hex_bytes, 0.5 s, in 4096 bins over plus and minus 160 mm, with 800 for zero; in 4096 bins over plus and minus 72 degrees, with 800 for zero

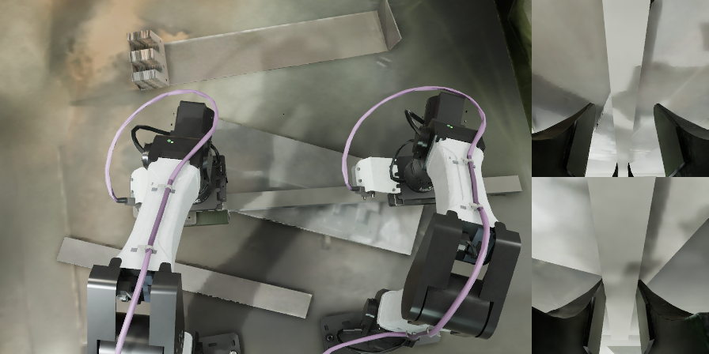R 290 1004 258, -2 100 -1, -7 1 100, 29. L -79 975 233, 0 100 0, -7 0 100, 61. Camera 1027, 0 96 27, 100 0 0

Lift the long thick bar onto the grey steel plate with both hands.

800800800800800800FFF8007FE88E8008008004A3
